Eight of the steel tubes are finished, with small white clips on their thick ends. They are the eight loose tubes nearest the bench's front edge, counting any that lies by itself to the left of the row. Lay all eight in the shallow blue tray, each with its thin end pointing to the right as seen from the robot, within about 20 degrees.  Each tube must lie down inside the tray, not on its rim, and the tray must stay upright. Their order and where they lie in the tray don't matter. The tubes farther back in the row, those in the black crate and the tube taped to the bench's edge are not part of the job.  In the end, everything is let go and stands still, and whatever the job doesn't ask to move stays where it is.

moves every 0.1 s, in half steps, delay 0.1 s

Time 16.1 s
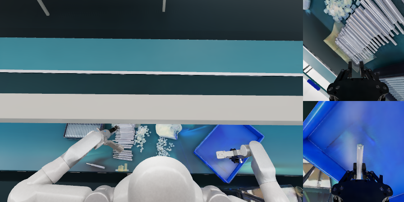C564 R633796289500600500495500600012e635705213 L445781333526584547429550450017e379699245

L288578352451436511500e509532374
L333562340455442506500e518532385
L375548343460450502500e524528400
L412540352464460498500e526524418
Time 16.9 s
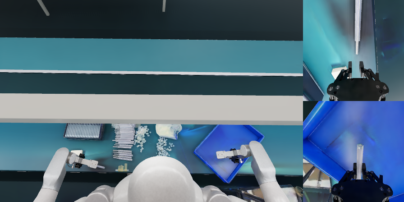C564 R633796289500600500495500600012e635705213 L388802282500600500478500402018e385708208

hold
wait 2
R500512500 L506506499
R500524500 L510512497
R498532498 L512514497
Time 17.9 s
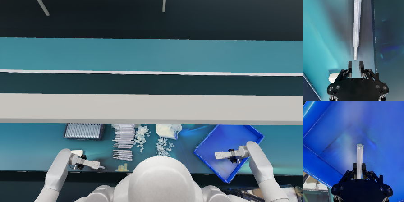C564 R633803289500600501495499600012e636704216 L390806281500600500480500402018e385709208

R500530496e501506510 L517520496e502512502
R498524496e501508508 L518518500
R500516504 L512518499
R502512502 L506514501
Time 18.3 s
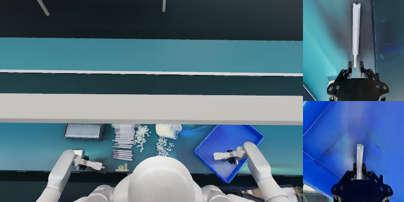C564 R633808288499600500495500600012e636704218 L393810280500600500478500402018e384710209

R500510500 L502510500
R500506500500500500514 L500508502500500500493
R500504500500500500510 L500508500500500500493
R500502500500500498508 L502504502500500500484
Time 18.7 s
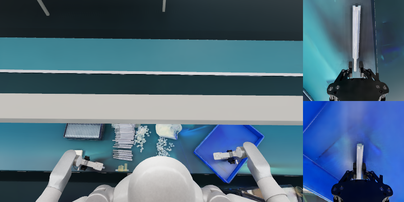C564 R633809289499600500495500600016e637704219 L394812279500600500478500402014e384710210

L502502502500500500488
R498494500 L500502502500500500495
R498486500 L500500502500500500495
R500480500 L500496502500500500495e505508492
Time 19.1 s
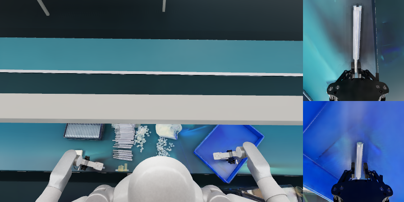C564 R633809288500600500495500600021e637704219 L394812280500600500478500402006e384710210

R500478502 L500490502e505510488
R500474502502500500520 L502484502
R500470502502500500520 L502478502
R500478502500500500514 L502482502
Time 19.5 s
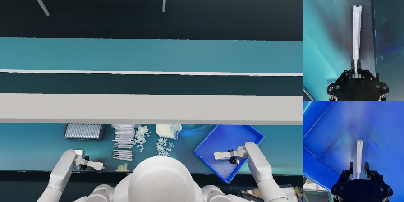C564 R633804288500600500495500600032e636705216 L394810280500600499479499402006e385711209

R500478504 L502484500
R498474502 L500480498
R498478502 L500484498
R498478502 L500484498
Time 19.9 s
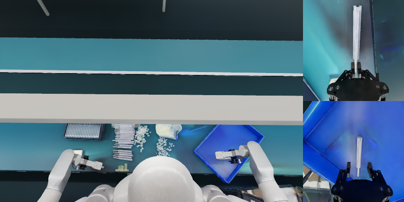C564 R633799288500600499495501600041e635706214 L394807280500600500479500402006e385711207

R500474502 L502480498
R500478504 L502484498
R500490502 L500494498
Le498490502
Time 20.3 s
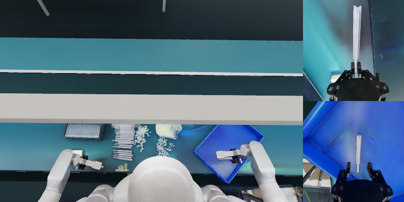C564 R634795289500600500495500600041e635707213 L394804280500600500479500402006e386711206

Le498490502
hold
hold
hold
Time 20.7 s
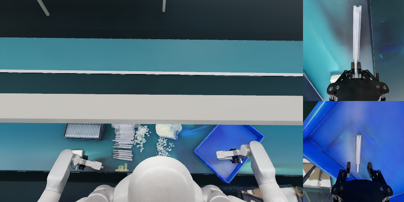C564 R633795288500600500495500600041e635706213 L394804280500600500479500402006e386711206

hold
R495496514504496498500e502498504
R483486549513482495500e506490521
R462472597523462492500e513480546
R426458633531444491500e517472568
R380444653539428492500e517464586
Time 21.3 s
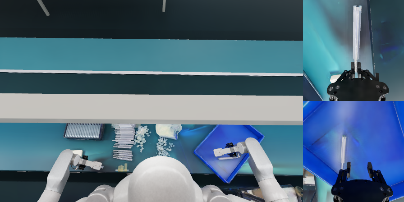C564 R628791302502599512477489597041e636704219 L394804280500600500479500402006e386710206

R328434652543416496500e512460600
R276434624540406502500e503460611
R233438580537398510500e494462620
R210440525531396515500e482462619
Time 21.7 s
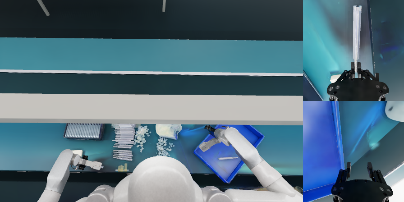C564 R597779329491592538433466566041e638697236 L394804280500600500478500402006e386710206

R214442469524400519500e472464616
R235452417516404522500e465472607
R277466381508412519500e463478593
R330474376502428516500e462484577
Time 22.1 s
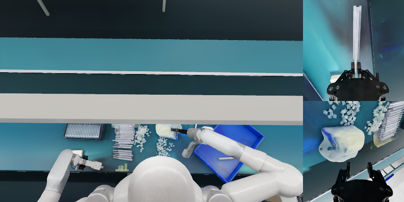C564 R534765323447579530416446492041e633690260 L394804280500600500478500402006e386710206

R380480389499446514500e468488557
R433490429499468508500e480494534
R475498469500486502500e490498515
R493500491
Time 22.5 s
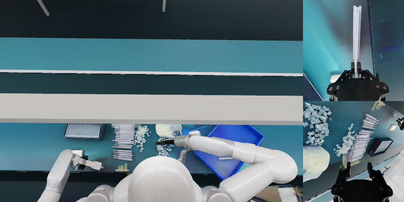C564 R513762305434574511427440466041e628688270 L394804280500600500478500402006e386710206

hold
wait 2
L505498513504504500495e497498506
L515490546512512503495e490492521
L531478590522522504495e481486546
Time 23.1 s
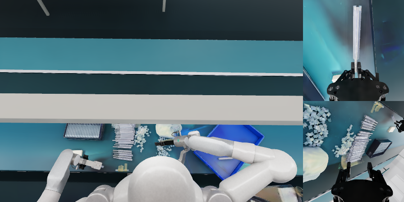C564 R513762305434574510428440465041e627688271 L394803281500600501478501403006e386710206

L559464629532534503495e475478568
L593450654540544500495e473472588
L632436662547552497495e475466604
L673424654549560493495e484462619
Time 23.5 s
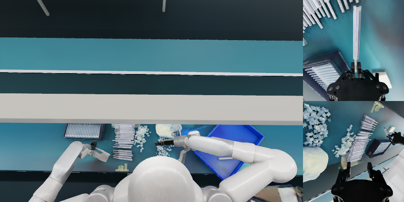C564 R513762305434574510428440465041e627688271 L410795310503596527453526415006e381705222

L714420626546566487495e495462628
L745418587542570480495e507464631
L757418542539570476495e519464629
L751412505537568476495e530464622
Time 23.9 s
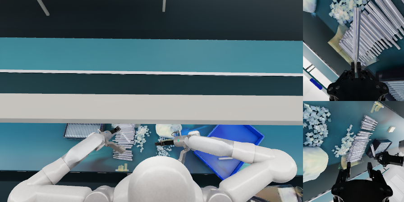C564 R513762305434574510428440465041e627688271 L448780332529583549431553451006e379699244

L735418465529566473495e539472610
L707430438521560474495e543476597
L666444426514550477495e540482578
L619458434510536483495e533488556
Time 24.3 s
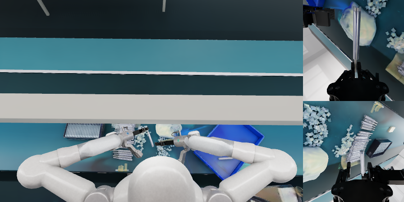C564 R513762305434574510428440465041e627688271 L500761326568560541433575502006e387693267

L567476456505522490495e521492532
L526492481502510496495e509496513
L504498496
hold
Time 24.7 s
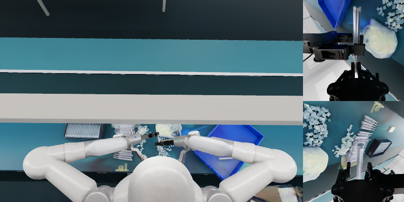C564 R513762305434574510428440465041e627688271 L512757319577554533440579513006e391691274

hold
hold
R500500500500500500460
R500500500500500500460
R500500500500500500472
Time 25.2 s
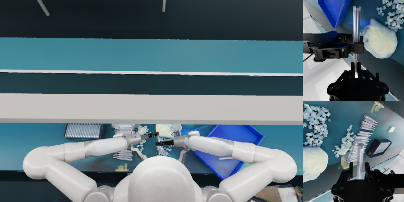C564 R513762305434574510428440465020e627688271 L512757319577554533440579513006e391691274

R502502500500500500489
R502502500500500500489
R502500500500500500489
L500500500500498500514
L500500500500498500509
L500502500500500500506
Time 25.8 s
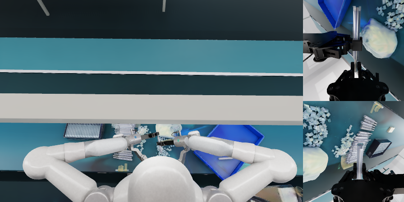C564 R513762305433574510428440465012e627688271 L512757319577554534439578513010e391691274

hold
hold
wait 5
R512504517500508498490e503502494
R552514562499528492490e514506477
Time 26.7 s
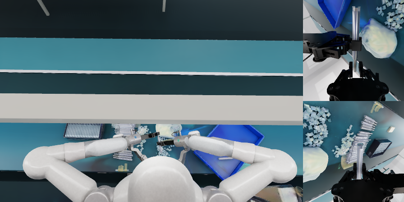C564 R513762305434574510428440465012e627688271 L512757319577554534439578513014e391691274

R613528612497556488490e527510454
R683542639492582481490e535516429
R748554630484600478490e539522411
R799564588476610477490e536528397
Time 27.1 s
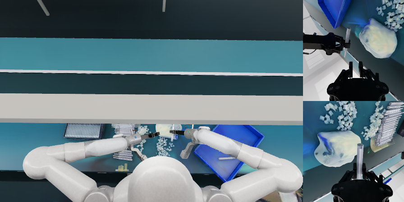C564 R535768324449581529415448496012e632690262 L512757319577554534439578513014e391691274

R825574523466616478490e530532386
R815578449457616484490e520536385
R777578385454608493490e509536388
R721574345452598501490e500532396
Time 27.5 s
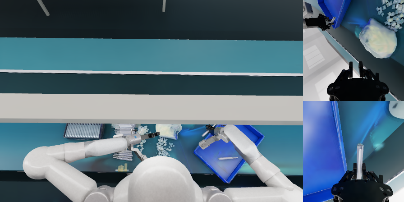C564 R598782330492594533436470571012e638696241 L512757319577554534439578513014e391691274

R659564335455582504490e495528413
R595538371469562507490e492526435
R548520422481536506490e494516459
R517508468492516503490e497506486
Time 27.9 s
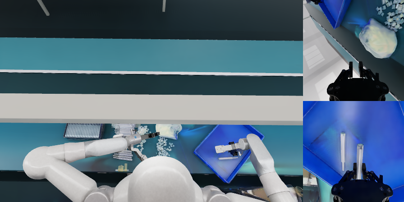C564 R634795298501600502491498600012e637702222 L512757319577554534439578513014e391691274

hold
hold
hold
hold
